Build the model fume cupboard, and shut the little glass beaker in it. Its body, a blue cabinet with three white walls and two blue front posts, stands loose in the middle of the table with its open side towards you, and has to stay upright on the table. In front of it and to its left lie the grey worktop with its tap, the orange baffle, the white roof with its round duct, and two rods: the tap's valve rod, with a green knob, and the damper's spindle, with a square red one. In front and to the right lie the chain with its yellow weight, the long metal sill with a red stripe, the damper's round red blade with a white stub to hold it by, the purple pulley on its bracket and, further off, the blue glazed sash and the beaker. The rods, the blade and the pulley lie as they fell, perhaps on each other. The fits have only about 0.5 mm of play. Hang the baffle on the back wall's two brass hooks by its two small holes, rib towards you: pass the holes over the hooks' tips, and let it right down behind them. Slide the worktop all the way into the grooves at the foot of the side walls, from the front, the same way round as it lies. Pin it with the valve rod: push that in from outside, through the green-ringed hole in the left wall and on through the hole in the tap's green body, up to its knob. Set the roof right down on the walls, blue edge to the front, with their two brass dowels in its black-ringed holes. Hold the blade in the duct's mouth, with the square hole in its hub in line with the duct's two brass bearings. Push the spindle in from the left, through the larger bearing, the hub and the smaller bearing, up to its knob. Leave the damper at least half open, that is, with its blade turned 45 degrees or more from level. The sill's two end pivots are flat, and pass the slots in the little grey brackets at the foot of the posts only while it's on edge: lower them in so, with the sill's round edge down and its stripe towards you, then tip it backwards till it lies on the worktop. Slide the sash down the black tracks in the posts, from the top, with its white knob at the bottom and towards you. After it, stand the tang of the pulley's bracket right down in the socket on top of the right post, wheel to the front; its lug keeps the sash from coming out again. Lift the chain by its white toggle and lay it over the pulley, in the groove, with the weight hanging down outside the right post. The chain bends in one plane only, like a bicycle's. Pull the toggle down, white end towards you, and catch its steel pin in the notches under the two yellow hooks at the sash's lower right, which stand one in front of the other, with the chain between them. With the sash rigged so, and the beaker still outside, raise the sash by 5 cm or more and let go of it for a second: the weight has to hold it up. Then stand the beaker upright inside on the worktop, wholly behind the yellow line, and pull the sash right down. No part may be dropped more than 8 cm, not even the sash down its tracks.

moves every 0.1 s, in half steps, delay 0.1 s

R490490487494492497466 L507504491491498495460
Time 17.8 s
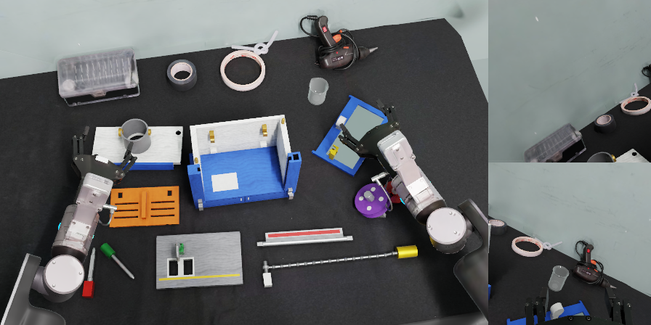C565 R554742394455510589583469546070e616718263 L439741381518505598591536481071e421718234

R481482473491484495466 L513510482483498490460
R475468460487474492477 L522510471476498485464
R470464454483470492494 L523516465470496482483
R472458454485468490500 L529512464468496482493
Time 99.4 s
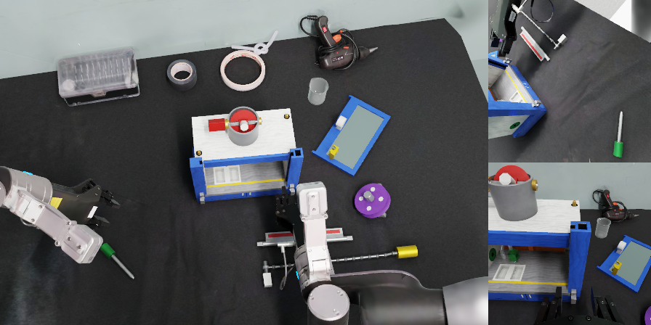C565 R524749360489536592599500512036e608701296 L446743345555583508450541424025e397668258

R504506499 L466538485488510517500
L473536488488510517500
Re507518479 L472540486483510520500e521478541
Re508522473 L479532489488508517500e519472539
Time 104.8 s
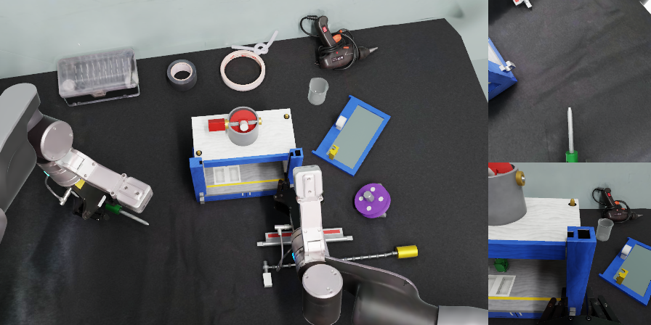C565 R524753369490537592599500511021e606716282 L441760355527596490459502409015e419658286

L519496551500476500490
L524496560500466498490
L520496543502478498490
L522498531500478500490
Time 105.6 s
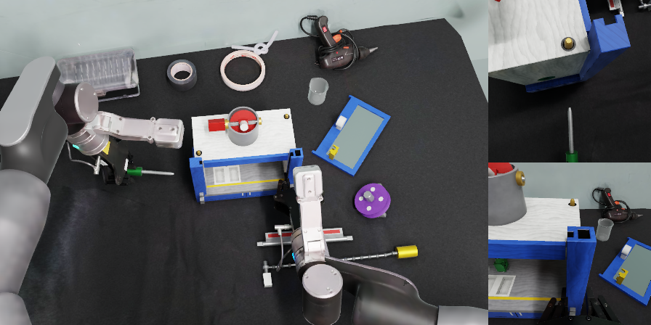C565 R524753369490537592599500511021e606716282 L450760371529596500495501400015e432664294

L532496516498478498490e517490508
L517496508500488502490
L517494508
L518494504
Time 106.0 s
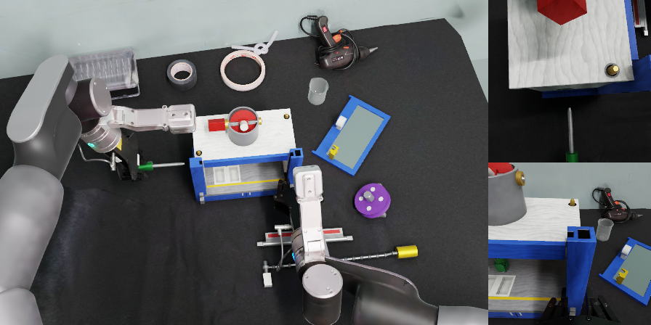C565 R524753369490537592599500511021e606716282 L455760373530595503508501400015e435664295

L517492506500498500490
L517492506
L517492506500498498490
L513494506
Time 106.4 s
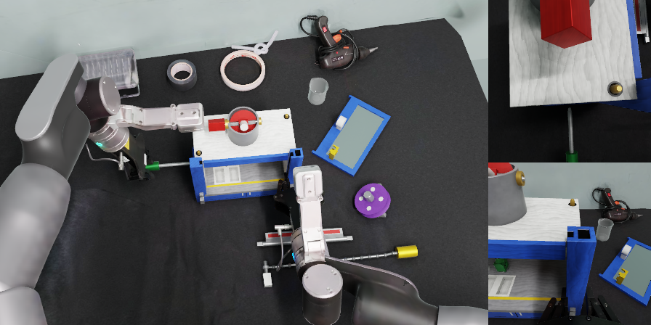C565 R524753369490537592599500511021e606716282 L458760374530595503509500400015e436664296

L507496505
L504496503
L502496502
L502496502
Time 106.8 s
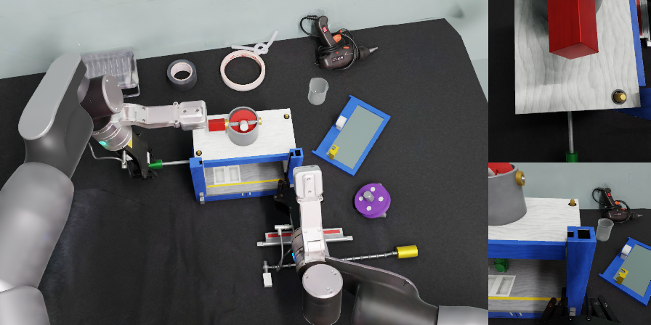C565 R524753369490537592599500511021e606716282 L459760374530595503510500400015e437664296

L502496500
L502496500
L500496500
L500496502
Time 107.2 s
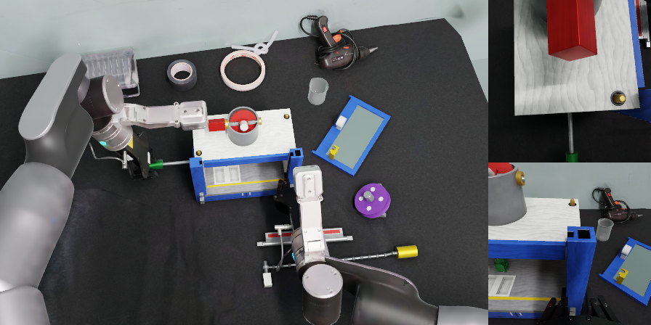C565 R524753369490537592599500511021e606716282 L459760374530595503510500400015e437664296

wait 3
L504498501
L508500501500498500490
L510500501
L512500502
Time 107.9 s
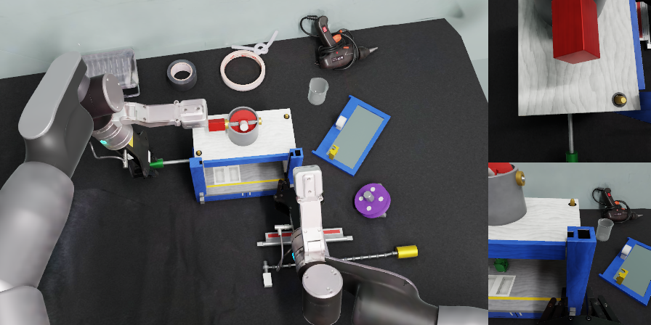C565 R524753369490537592599500511021e606715282 L460760374531595503511500401015e437664296

L510500501
L510500501
L510500503
L510500503
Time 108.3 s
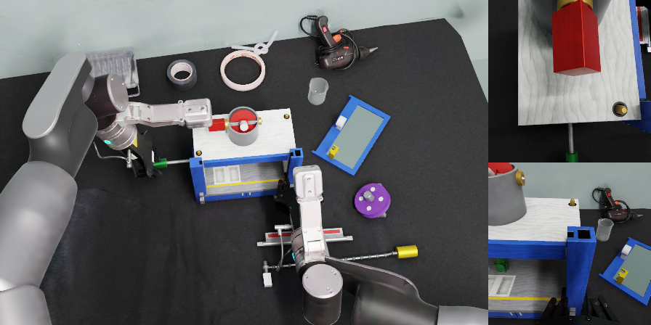C565 R524753369490537592599500511021e606715282 L462759375531595503511500401015e437663296

L510502501
L512502502
L510502501
L506500501
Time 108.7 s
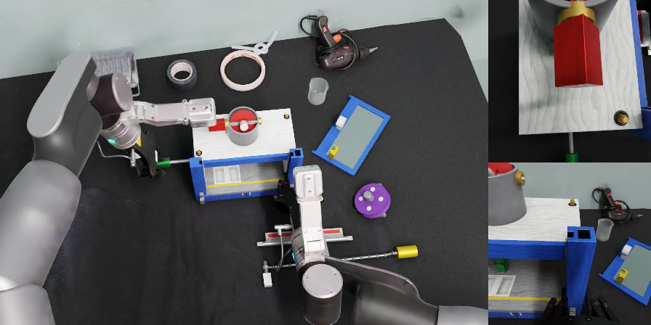C565 R524753369490537592599500511021e606715282 L463759375530595503511500401016e438663296

hold
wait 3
L510500501500500502509
L520500503
L528500504
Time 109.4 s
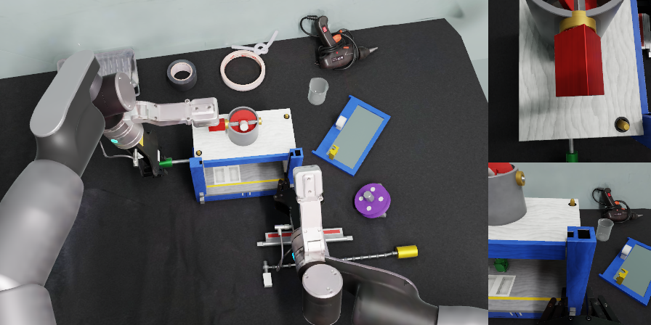C565 R524753369490537592599500511021e606715282 L465759375530595503511500401016e439663297

L526502503
L526502503
L526502503
L520502503
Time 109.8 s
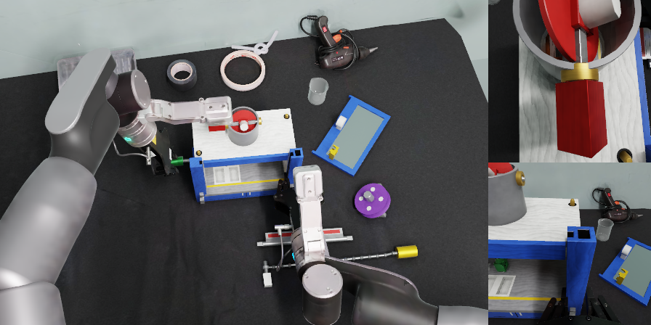C565 R524753369490537592599500511021e606715282 L469759376530595503511500401016e442664298

L516502502
L512502502
L512502502
L512504502
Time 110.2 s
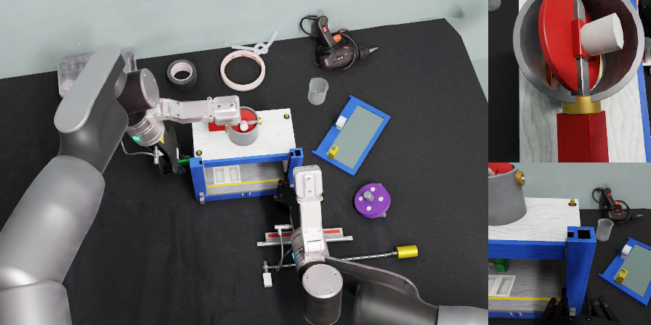C565 R524753369490537593599500511021e606715282 L472759376530595503511500401016e444664298

L514502502
L516502502
L516502502
L516502502
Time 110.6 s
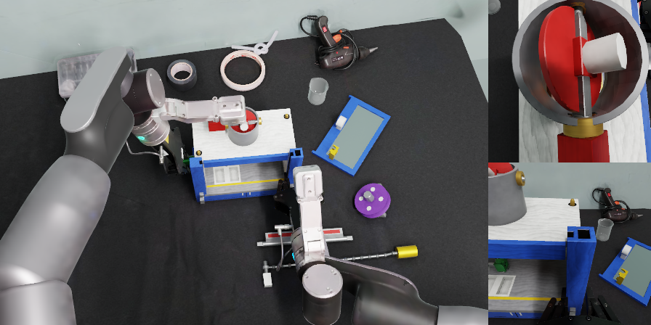C565 R524753369490537593599500511021e606715282 L475759376530595503511500401016e445664298

L514502502
L510500501
L506500501
L506500501
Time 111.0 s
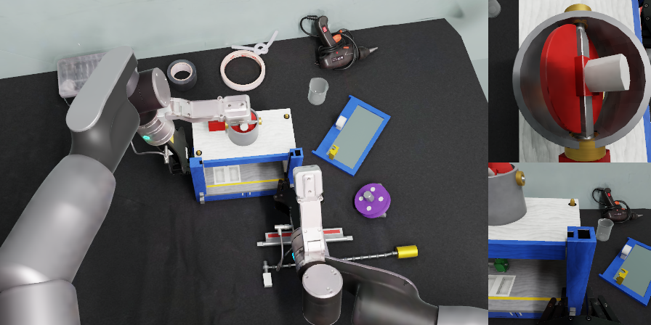C565 R524753369490537593599500511021e606716282 L476760376529596503511500401016e446664299

L506500501
L506500501
L504500501
L504500501
L504500501
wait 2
R500500500500500500514 L502500500500500498514
R500500500500500500514 L502500500500500498508
R500498500500500500511 L494504497
L490504497
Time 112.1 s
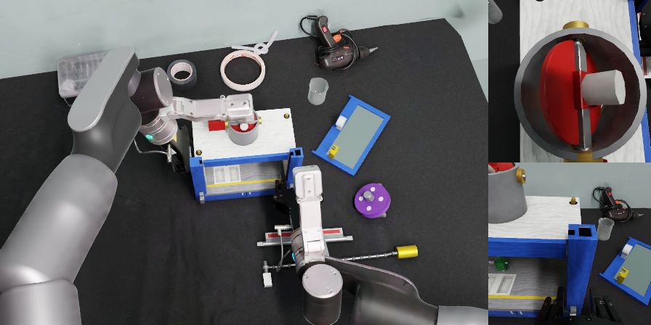C565 R524754369490537592599499511032e606716282 L478759377531595504510500401025e446665299

L492502497
L494502499
hold
R505488478 L492478501
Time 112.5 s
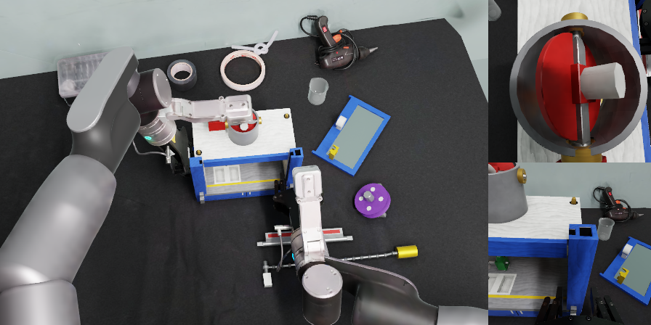C565 R524754369490537592599499511033e606716282 L477760376530595503511500401025e446665299

R506480456 L488458500
R503482444496488497500 L484434502505496495511
R504484442493478495500e553488467 L484426498508490489511
R508490467494486497500e537494469 L486448498505492491509
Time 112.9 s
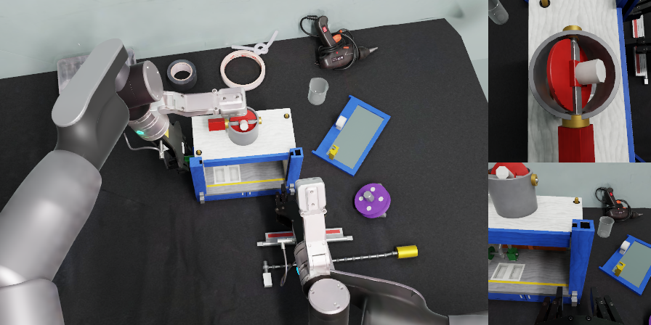C565 R524750360485538591599499517033e611714279 L475752376532595505513501401030e440659297

R508498483492482497500 L495472495506490485500
R503500490491470493500 L499486492511482475500
R513496494493468491500 L488486484512478469500
R513496494493468491500 L487488474512480469500
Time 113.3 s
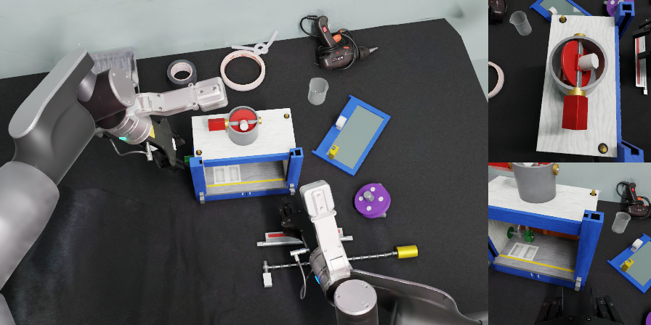C565 R524750356471545585594497534033e620709276 L473746375543589515524505403035e427656291

R515500490491466489500 L488492466512480469500
R519500492493466489500 L486498458512482467500
R523502491493468489500 L482500453512482467500
R524506489494468487500 L479502449512480469500
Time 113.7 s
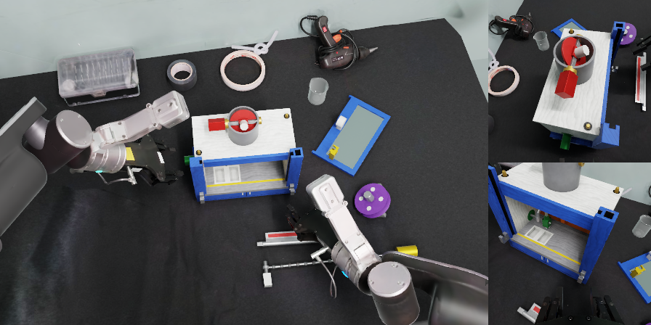C565 R526750353454552572582494557033e630698277 L470744370558575531539508408035e409659277

R526508489494468485500 L479502445512482469500
R528510490494468485500 L476502440512482467500
R529514492494468483500 L472504436512480467500
R531516492496470483500 L469506433512480469500
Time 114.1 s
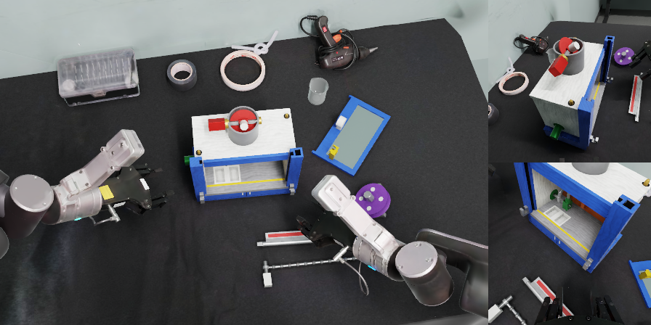C565 R529752349443560556565491575033e636689277 L466744359568557546552507415035e398663260

R527514494496472485500 L469506429512480471500
R525514493494472485500 L467508429509480475500
R518508500495482489500 L479510449504486482500
R516508502495482489500 L482508457506488487500e493510451
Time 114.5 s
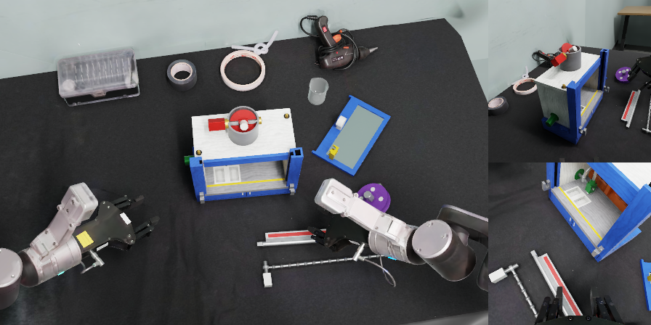C565 R533755346439568542548489587033e638683278 L460744348570540559563504423035e392666244

R513512496495478489500 L483502461508488487500e494508455
R512510500497482490500 L483506461504488488500
R508510497493478489500 L492502481501494494500
R507512495492470487500 L499502492
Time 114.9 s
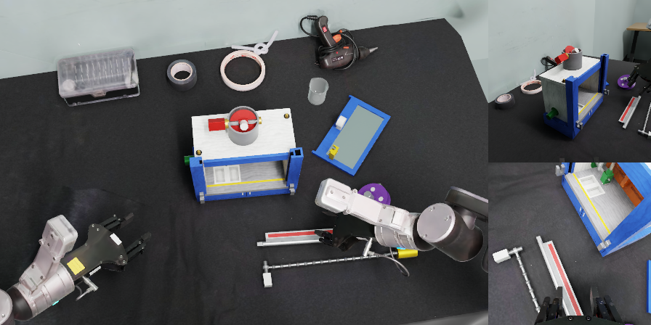C565 R536757345439574529533490594033e637681281 L456745340568531566570501428035e391667236

R508510503492468487500
R504510503490470487500
R499508506492470487500
R495506505491468489500
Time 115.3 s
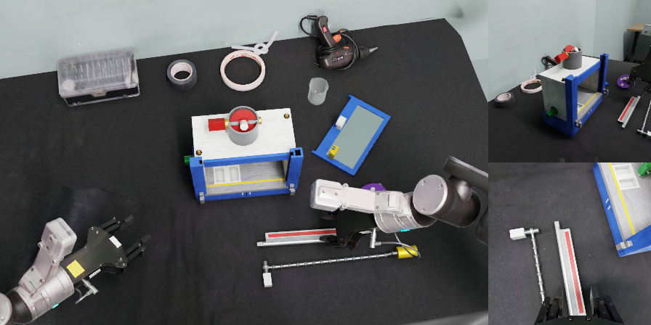C565 R537760343442581510510495599033e634681287 L456745340568531567570501429035e391667235

R493508505493478493500
R493510507497490496500
R494514501499492496500
R492514499498492498500
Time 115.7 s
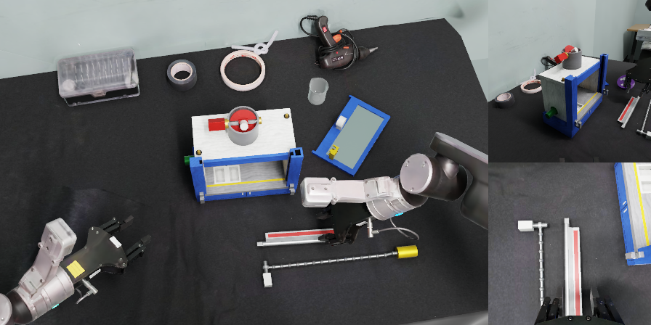C565 R536762344446584499496499600033e628681293 L456745340568531567570501428035e391667235

R492512499498494498500e487514508
R498506502
R498502500
hold
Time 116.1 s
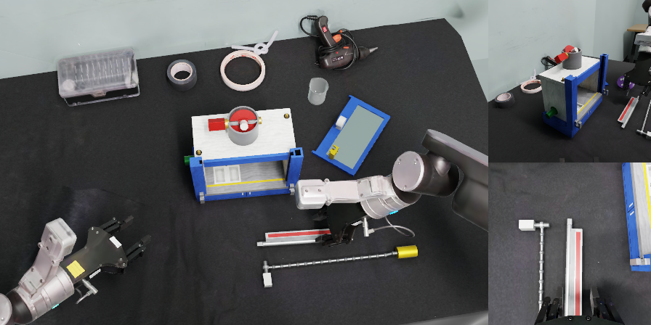C565 R535763344447585496492500600033e626682295 L456745340568531567570501429035e391667235

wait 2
R492516499
R486526500
R486524498
R488520498
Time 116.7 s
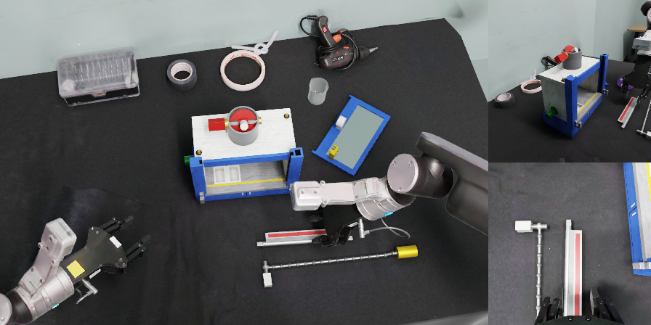C565 R533766344447585496493500600033e625684295 L456745340568531567570501429035e391667235

R488518498
R490516497
R494512497
R494512499
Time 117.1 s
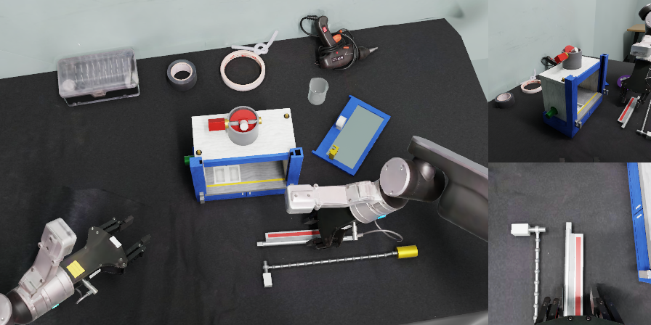C565 R531769344447585496493500600033e623686296 L456745340568531567570501429035e391667235

R492514499
R492516497
R494512497
R498506498500500500467
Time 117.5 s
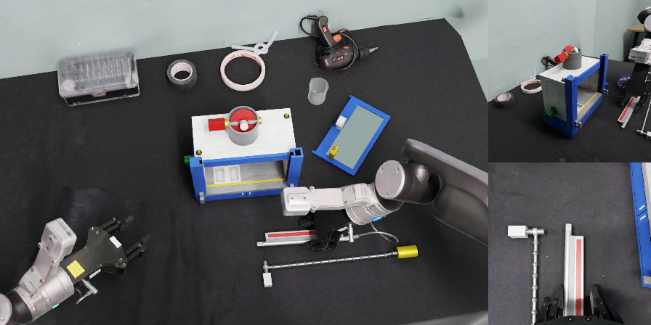C565 R530771344447585496493500600033e622687297 L456745340568531567570501429035e391667235

R500502500500500500467
R500502500500500500477
R500502500500500500477
R500502500500500500477
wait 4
R500478500502500500490
R500456500506500501490
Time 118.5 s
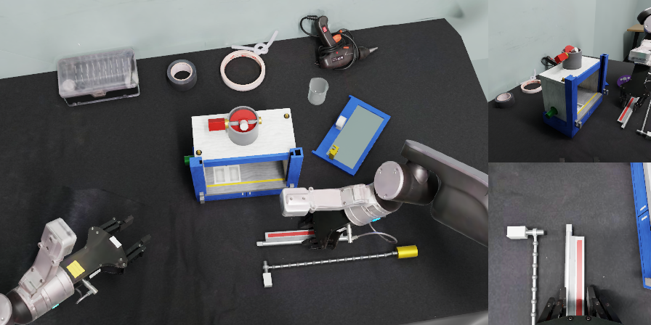C565 R529772343447585496493500600024e622687296 L456745340568531567570501429035e391667235

R497450504522500501490
R495460507534500503490
R490472499536498503490
R488478498536500503490
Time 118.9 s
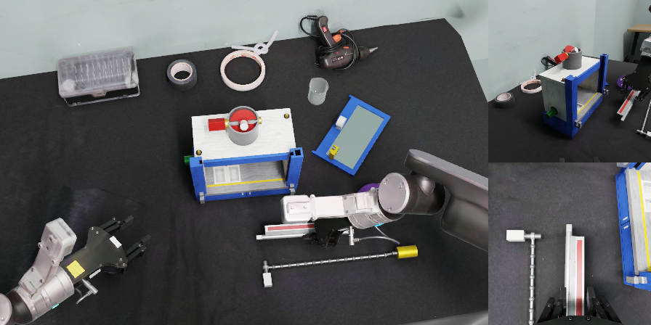C565 R529764345447584511493482598024e627684293 L456745340568531567570501429035e391667235

R480478499536500503490
R476480499536498503490
R470480498536496503490
R468482500536496503490
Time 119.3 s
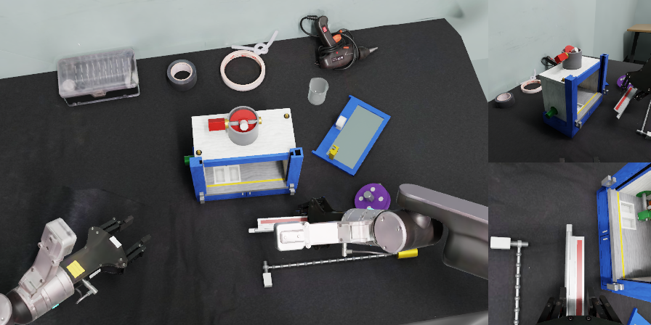C565 R525760347446577534493456590024e630685290 L456745340568531567570501429035e391667235

R462482501536498503490
R457482502536498503490
R455482502536496503490
R455484504536496503490
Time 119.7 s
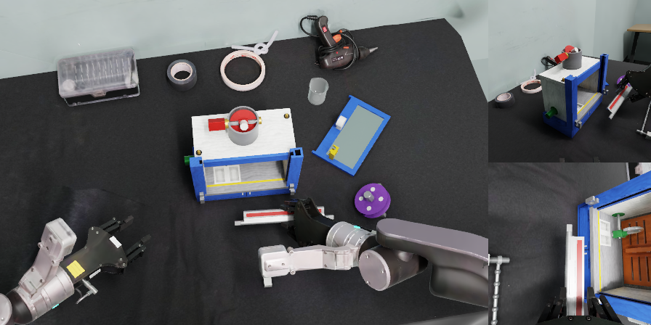C565 R518757349444564553493433574024e628689289 L456745340568531567570501429035e391667235

R457488504536496505490
R459490505536496505490
R467494508536496503490
R466494510536496505490
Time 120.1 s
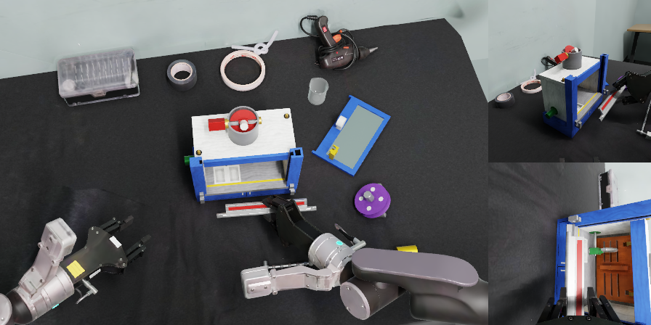C565 R510753351441545567494415552024e623695290 L456745340568531567570501429035e391667235

R472496512536498505490e471540492
R474498513536500505490
R482502514536500505490
R486504514536500505490
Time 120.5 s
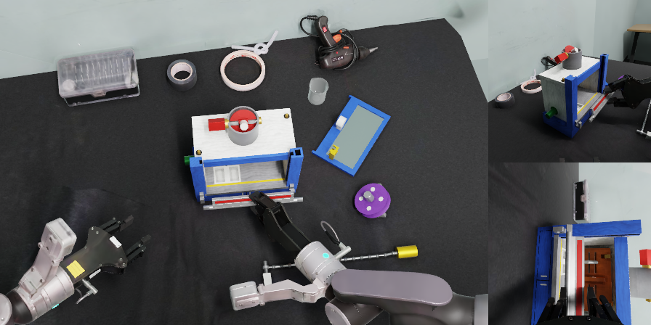C565 R504751354439523576497404527024e617702288 L456745340568531567570501429035e391667235

R492506513534500505490
R492506513534500505490
R496508514522500501490
R496510514508500499490
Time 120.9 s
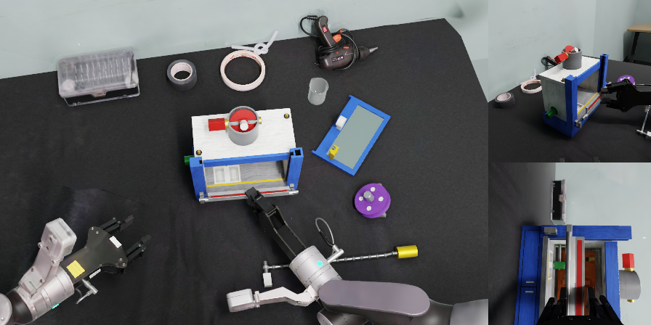C565 R503752356438503579500400503024e611708287 L456745340568531567570501429035e391667235

R498502516
R498500518504500503490
R497496520506500503490
R498498514
